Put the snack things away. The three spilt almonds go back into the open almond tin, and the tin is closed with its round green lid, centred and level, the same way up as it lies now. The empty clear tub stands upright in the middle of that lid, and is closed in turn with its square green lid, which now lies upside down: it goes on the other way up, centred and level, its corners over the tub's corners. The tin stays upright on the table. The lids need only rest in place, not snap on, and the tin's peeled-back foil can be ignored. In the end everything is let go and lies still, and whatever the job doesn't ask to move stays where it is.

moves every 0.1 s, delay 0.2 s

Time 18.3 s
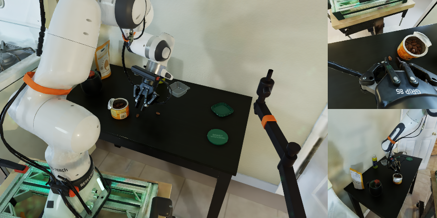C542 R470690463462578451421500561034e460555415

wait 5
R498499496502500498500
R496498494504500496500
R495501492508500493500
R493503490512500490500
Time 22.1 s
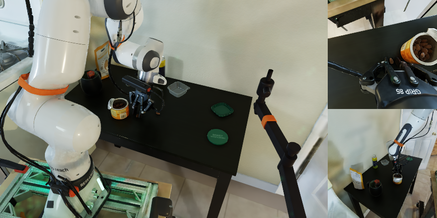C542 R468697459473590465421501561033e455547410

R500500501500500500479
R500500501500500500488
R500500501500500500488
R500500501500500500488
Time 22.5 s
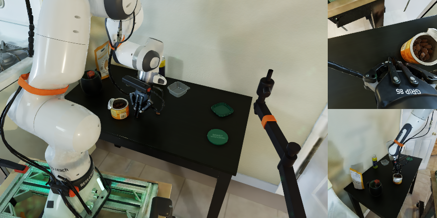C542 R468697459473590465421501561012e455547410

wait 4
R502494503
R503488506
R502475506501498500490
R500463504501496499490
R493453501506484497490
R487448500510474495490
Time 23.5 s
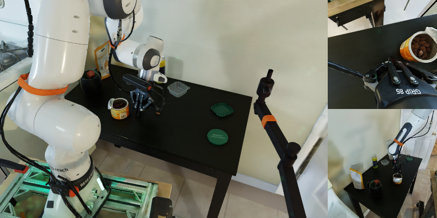C542 R469695461475591466421501561012e454545408

R470448498517460494490
R458451498523451493490
R450466497526449495490
R448479494526450498490
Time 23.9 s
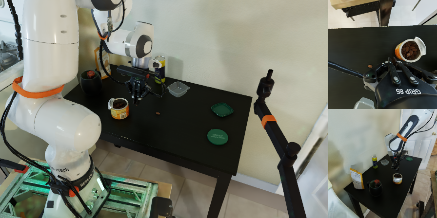C542 R466682466488595472408500539012e447538400

R459498491520459500490
R470513491515468501490
R485522492509480501490
R494526495505488501490
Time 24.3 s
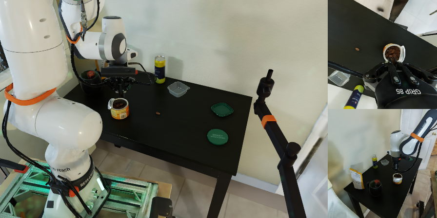C542 R450676468500600494400500495012e437530388

R500523497502493501490
R502519500501495501490
R503513501500496501490
R505508502500497500490
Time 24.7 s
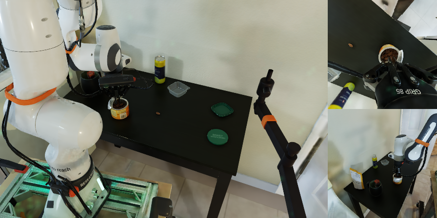C542 R446682466501600499401500484012e437530389

R505504502501497500490
R505503503
R504502503
R504503501
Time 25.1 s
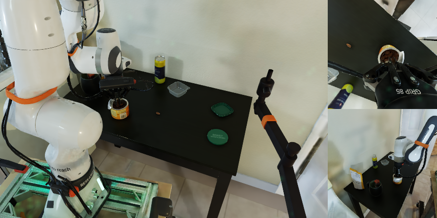C542 R446684466500600499401500483012e438531391

R504503501
R503502501
R501501501
hold
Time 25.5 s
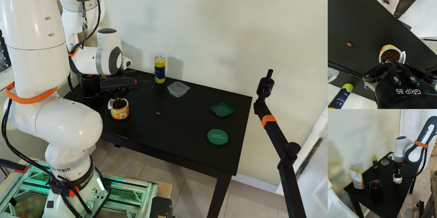C542 R447684466500600500402500482012e438531392

hold
hold
R500499501500500500514
R500499501500500500512
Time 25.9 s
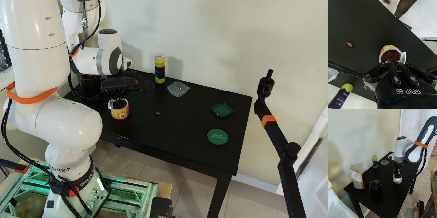C542 R448685466500600500402500481012e438532392

R500500501500500500512
hold
hold
hold
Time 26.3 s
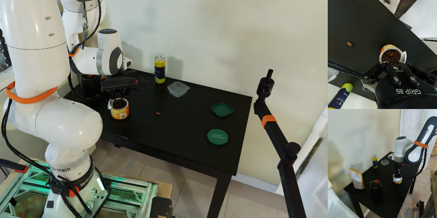C542 R448685466500600500402500481025e438532392

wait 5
R500494500
R500488500
R505481499
R510474498499499500500
R524475495498492500509
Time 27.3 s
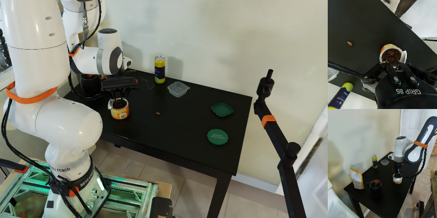C542 R448684467500600501402501480025e438531392

R537479494498485500509
R553489493499474501507
R563498492499467501500
R570508492498461501500
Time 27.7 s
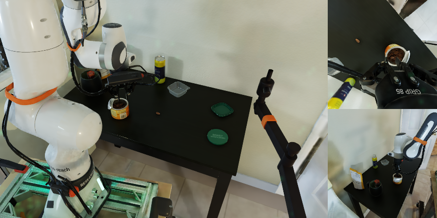C542 R455679468501600501405501470034e439530389

R572516494498458501500
R564521497497460502500
R556524500498463502500
R543524502498471502500
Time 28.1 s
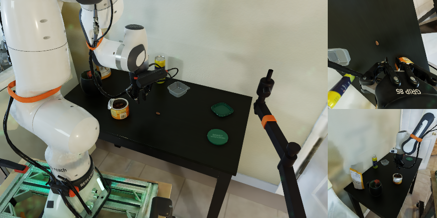C542 R476680465502600501423502436034e445532389

R534523502498478501500
R522519503499486501500
R514516503499491500500
R507510503500495500500
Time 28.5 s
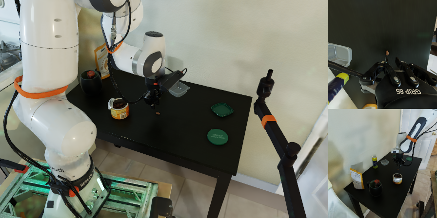C542 R490687464500600500445500417034e454536394

R504505502
R502502501
R502500501
R502500501
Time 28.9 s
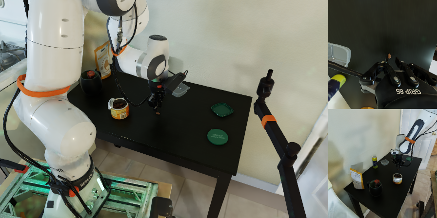C542 R492690464500600499449499414034e457538396

R502500501
hold
hold
hold
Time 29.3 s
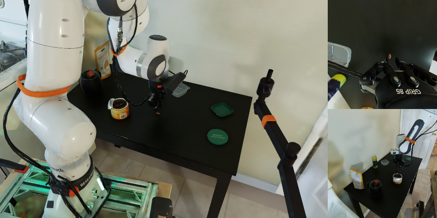C542 R492690465500600500450500414034e457539396

hold
hold
hold
hold
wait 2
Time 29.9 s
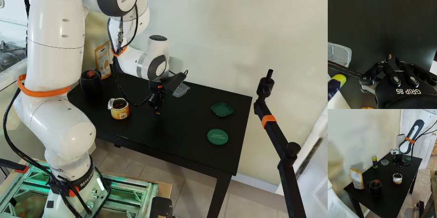C542 R493690465500600500450500414034e457539397

R500505499
R500510499500499500500
R500515500
R501518500
R502517500
R503515500
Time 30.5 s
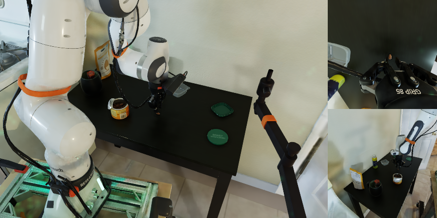C542 R492693465500600500451500413034e458540398

R504511501
R504508501
R504506501
R504504500
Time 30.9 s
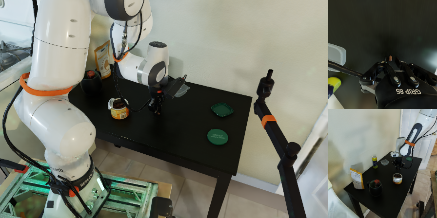C542 R492697464499600500451500413034e461542400

R504503500
R503502500
R503501500
R503501500
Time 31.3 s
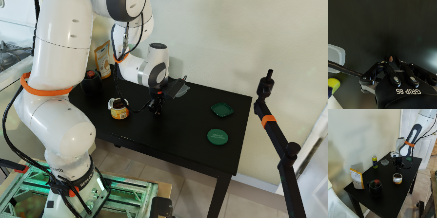C542 R492698465499600500451500413034e461543400

R503501500
R502501500
hold
hold
hold
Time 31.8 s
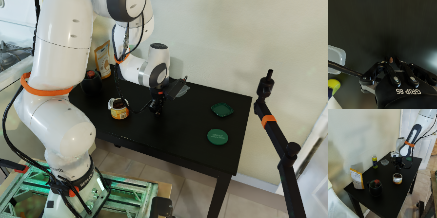C542 R493698464500600500451500413034e461543401

hold
hold
hold
hold
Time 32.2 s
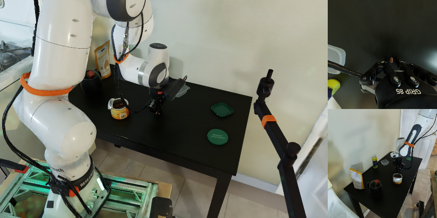C542 R492698465500600500451500413034e461543401

hold
hold
hold
R500499500500499500466
R500499500500499500466
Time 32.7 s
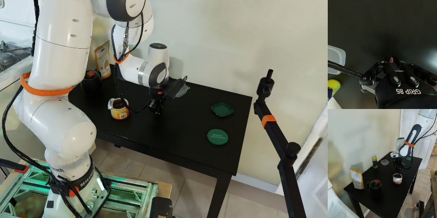C542 R493698465500600500451500413034e461543401

R500499500500499500470
R500500499500499501480
R500500499500499501489
R500500499500500501489
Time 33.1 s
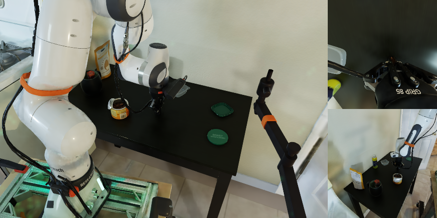C542 R493698465500600500451500413011e461543401

R500500499500500501489
hold
hold
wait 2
R498494499
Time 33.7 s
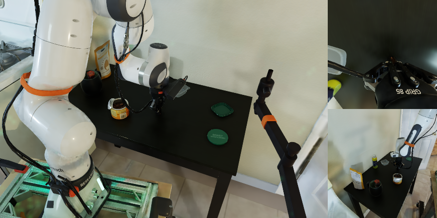C542 R493698465500600500450500413011e461543401

R499487499
R490474499
R481462498499502500490
R458453496499505500490
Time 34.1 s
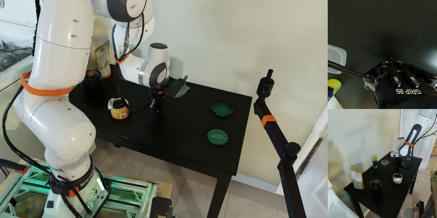C542 R493698465500600501451500413011e461542400

R438448492499509499490
R420451489499513499490
R410455486499515499490
R413465484499516499490
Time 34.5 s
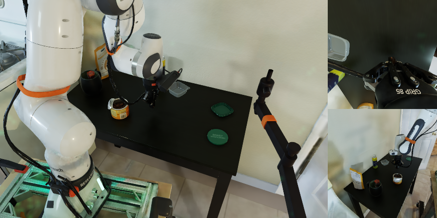C542 R483688468499600501448500414011e454537395

R420473483499515498490
R441487484499512498490
R459499486499510499490
R479509489500508499490
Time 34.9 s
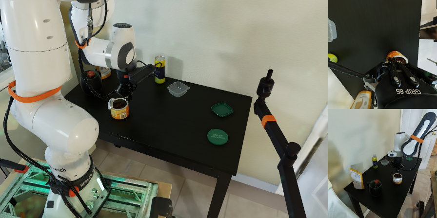C542 R456679467499600500439499420011e441531389

R492516493500506499490
R498516497501504499490
R500515499501503499490
R501510500502503499490
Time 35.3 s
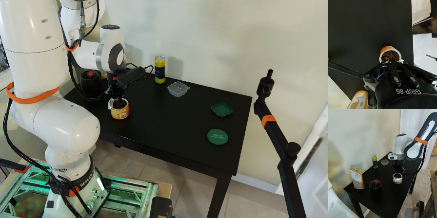C542 R448681464499600498436498423011e438530388

R502505501502503498490
R502502502502503498490
R501500502502503498490
R501499502502503498490
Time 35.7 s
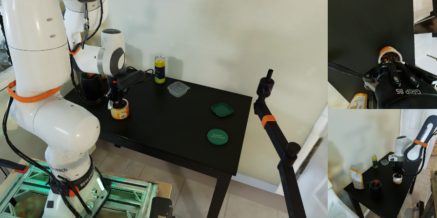C542 R448685464498600498435497424011e440531391

R501499501502502498490
hold
hold
hold
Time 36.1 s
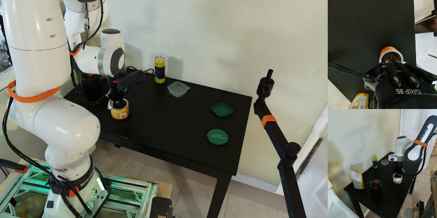C542 R449685465499600499434499425011e440531391

hold
hold
hold
hold
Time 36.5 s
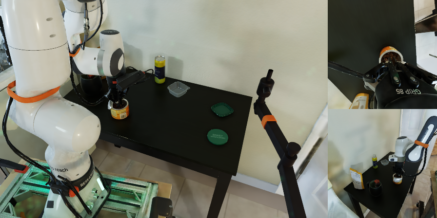C542 R449685464500600500434500425011e440531391

R500498500500500500514
R500499500500500500513
R500499500500500500513
hold
hold
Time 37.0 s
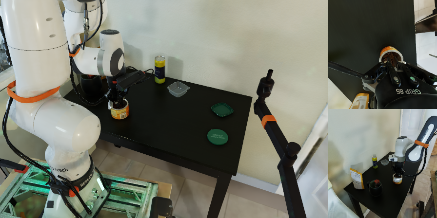C542 R449685465500600500434500425022e440531391

hold
hold
hold
hold
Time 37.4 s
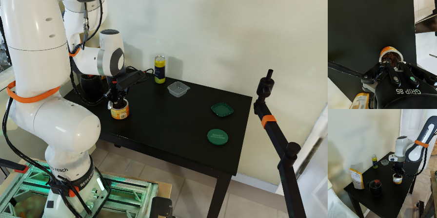C542 R449684465500600500434500425024e439531390

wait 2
R500494499
R500487499
R507483497
R514481494
R534485488499501501540
R552490483498501501540
R572497478498502501540
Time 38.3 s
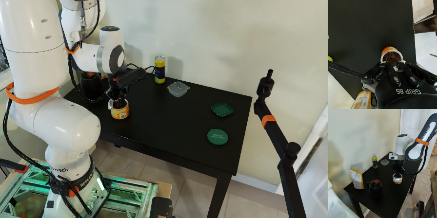C542 R451681465501600501433501426026e439530388

R583502475498503501540
R588506475499504502540
R588509477499504502532
R588512481499503503523
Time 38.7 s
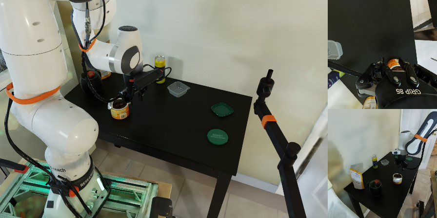C542 R471679458502600501429502429060e442529384

R588516484499503503514
R589520485499503503505
R590522485499503504500
R590525485499504504500
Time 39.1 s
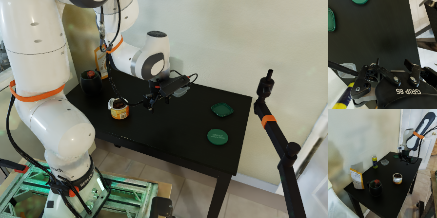C542 R498680449503600501425503434087e449531384

R591526485499504504500
R589528486499503504500
R587530487499503504500
R574531491499502504500
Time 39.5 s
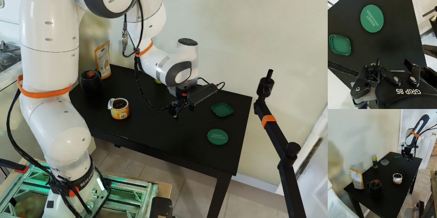C542 R524683441503600500421503438087e461536386

R562531494500501504500
R543529499500500504500
R528526502500499504500
R515521503500498504500
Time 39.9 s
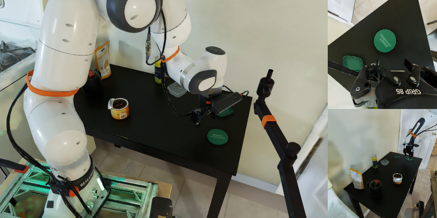C542 R545688436503600500419502442087e473543388

R508516504500498503500
R504512503500498503500
R503510502500498503500
R502509502500498503500
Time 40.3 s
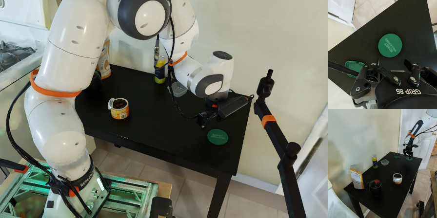C542 R550692436503600499419502442087e477547389

R502509501500498503500
R502509501500499503500
R502507501
R502505500
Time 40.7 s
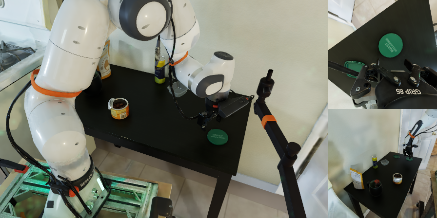C542 R550693436501600500419501441087e478548390

R502502499
R501499499
R500498499
R499498500
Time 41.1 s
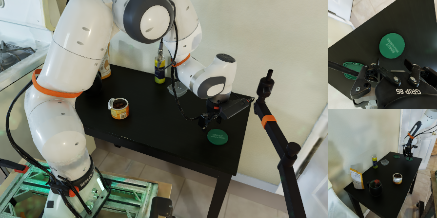C542 R551695436500600499419499441087e479549390

R498498500
R498498500
R498498500
R498498500
R498498500
R498498500
R498498500
R498498500
R498498500
R498499499
R498499499
R498500499
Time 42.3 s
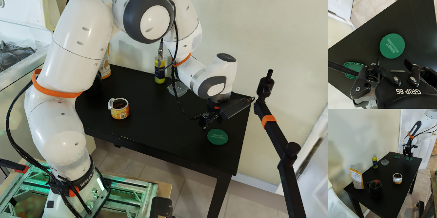C542 R551694436500600500419500441087e479549390

R498500499
R498500499
hold
R500506499
R502512498
